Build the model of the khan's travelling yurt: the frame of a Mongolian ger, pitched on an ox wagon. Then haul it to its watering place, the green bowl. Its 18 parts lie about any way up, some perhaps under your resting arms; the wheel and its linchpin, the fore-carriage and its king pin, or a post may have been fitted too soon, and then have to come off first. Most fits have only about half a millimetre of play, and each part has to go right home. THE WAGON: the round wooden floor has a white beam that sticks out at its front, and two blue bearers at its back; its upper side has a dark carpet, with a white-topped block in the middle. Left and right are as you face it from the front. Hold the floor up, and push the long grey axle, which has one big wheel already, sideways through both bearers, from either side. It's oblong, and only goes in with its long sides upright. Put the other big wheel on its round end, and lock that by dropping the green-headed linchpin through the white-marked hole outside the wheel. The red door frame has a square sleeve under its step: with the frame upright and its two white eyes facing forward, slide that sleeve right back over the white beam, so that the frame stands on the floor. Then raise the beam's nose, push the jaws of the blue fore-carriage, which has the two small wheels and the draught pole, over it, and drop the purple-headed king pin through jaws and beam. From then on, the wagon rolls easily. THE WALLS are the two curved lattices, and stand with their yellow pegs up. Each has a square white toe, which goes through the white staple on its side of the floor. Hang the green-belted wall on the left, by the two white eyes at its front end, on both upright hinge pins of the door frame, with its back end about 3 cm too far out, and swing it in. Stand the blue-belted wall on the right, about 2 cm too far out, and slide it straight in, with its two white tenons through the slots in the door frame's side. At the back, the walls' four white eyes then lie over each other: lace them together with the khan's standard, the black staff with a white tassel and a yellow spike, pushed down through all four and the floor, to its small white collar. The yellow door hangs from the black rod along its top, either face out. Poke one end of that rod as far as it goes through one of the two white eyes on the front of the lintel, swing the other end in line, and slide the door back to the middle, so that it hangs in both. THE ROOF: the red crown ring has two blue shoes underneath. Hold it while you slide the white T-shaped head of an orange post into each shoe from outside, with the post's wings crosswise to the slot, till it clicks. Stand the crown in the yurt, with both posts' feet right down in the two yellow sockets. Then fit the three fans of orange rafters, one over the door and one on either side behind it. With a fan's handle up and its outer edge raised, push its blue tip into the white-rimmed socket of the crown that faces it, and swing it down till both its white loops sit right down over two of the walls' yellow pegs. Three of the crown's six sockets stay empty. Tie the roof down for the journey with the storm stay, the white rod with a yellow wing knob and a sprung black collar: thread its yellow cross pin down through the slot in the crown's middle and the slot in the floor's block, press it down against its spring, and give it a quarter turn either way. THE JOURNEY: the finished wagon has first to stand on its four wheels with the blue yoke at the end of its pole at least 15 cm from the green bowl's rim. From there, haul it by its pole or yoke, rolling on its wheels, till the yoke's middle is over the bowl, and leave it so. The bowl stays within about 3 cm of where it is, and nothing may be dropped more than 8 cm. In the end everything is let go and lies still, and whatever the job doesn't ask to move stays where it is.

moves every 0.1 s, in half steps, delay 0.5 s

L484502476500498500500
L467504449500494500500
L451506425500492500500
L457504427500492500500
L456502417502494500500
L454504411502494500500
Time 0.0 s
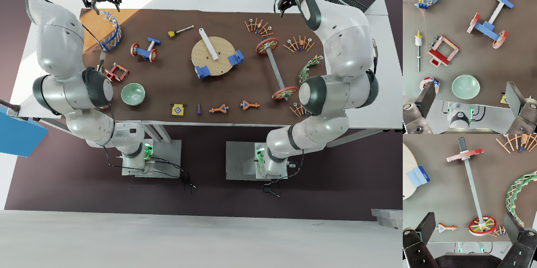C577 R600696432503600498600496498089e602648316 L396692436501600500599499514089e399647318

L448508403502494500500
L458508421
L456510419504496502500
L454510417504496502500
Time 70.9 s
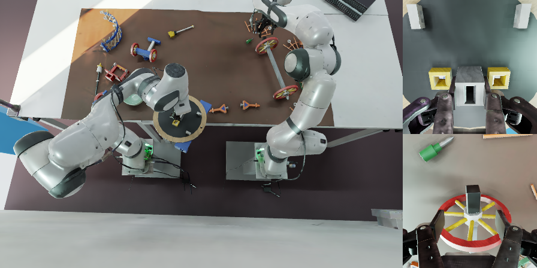C577 R594761462512596476597493523069e605679362 L470746334494599490453488412033e383659265

R498500504
R496496502
R496494500
R498496496
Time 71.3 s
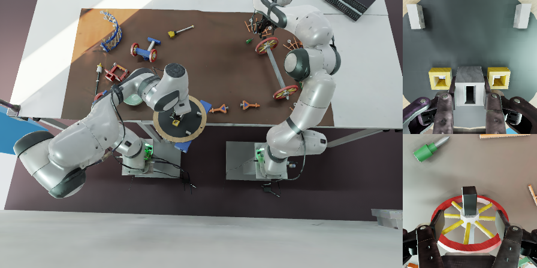C577 R596763463513596476597492524069e606679362 L470746334495599490453488412033e383659265

R500498496
R500500494
R500500494
R500500494
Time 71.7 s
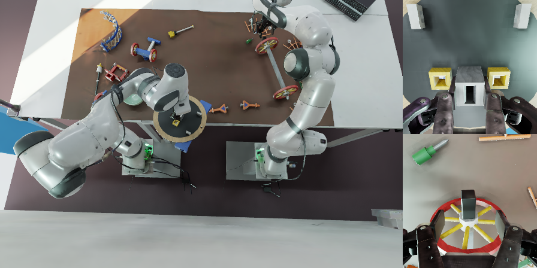C577 R595764464513596477597493524069e606680363 L470746334495599490453488412033e383659265

R500500494
R500500494
R500500496
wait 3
R502518494
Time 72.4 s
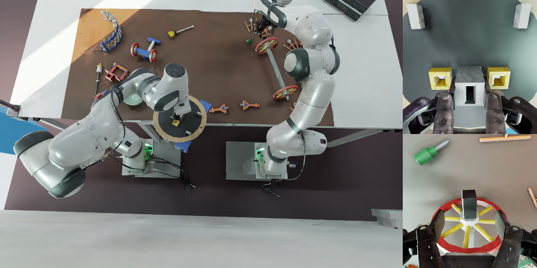C577 R595763464513596476597493524069e606680363 L470746334495599490453488412033e383659265

R504532490
R506542488
R506544492
R506532496
R504526498
R504522500
R504522500
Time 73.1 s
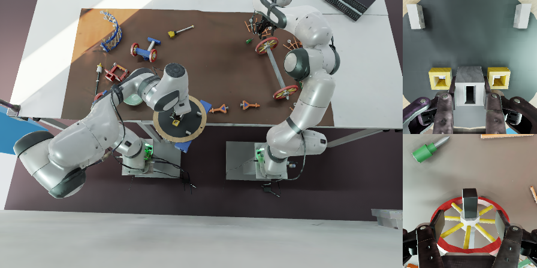C577 R596766462513596475597493524069e606680363 L470746334495599490453488412033e383659265

R506524498
R506524498
R508522498
R506516500
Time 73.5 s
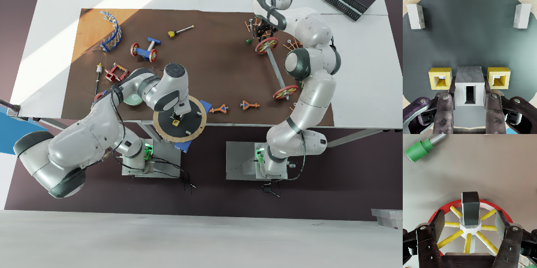C577 R596770461513596474597494525069e607680363 L470746334495599490453488412033e383659265

R506510500506502498500
R506506502506502498500
R504504502506502498500
R506502500
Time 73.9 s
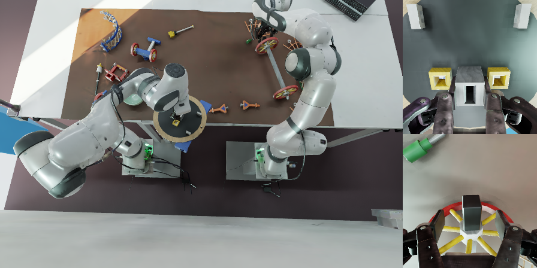C577 R596773461513596474597494525069e607680363 L470746334495599490453488412033e383659265

R506500500
R506500498
R506496496
R504494496
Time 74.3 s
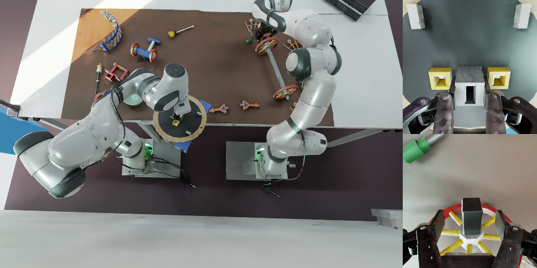C577 R596774461513596475597494525069e607680363 L470746334495599490453488412033e383659265

R502494496
hold
hold
R498502502
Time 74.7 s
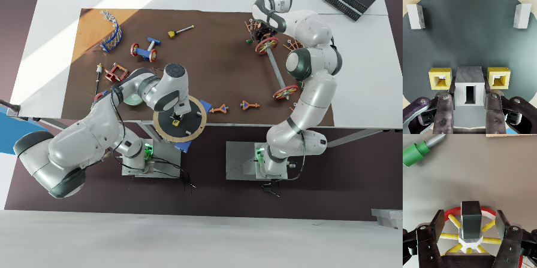C577 R597775461513596477597493525069e607679362 L470746334495599490453488412033e383659265

R498504502498502500460
R498504504498500500460
R496504504498500500460
R496502504498500502460
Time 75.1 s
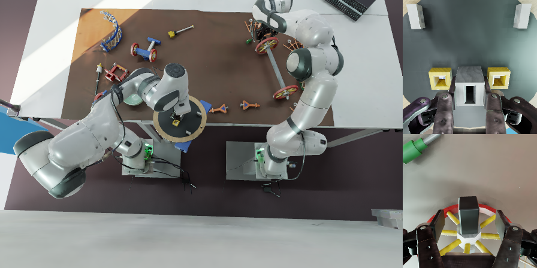C577 R597774460513596477597492524069e607678362 L470746334495599490453488412033e383659265

R496502504498500502464
R496502504498500502475
R496502504498500502478
R496502504498500502478
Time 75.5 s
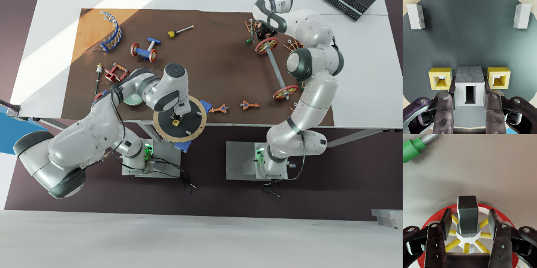C577 R597774460514596477597492524036e607678361 L470746334495599490453488412033e383659265

R498502504498500502478
R498502504
R498502504
R498502502
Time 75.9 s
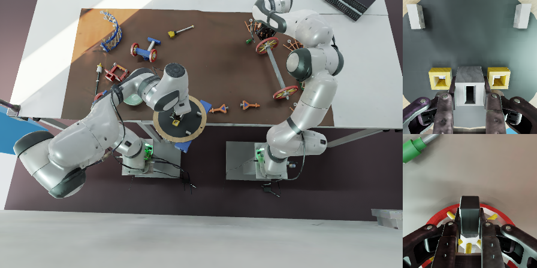C577 R597774460514596477597492524023e607679362 L470746334495599490453488412033e383659265

R498502502
R496502502
R496502502
R496502502
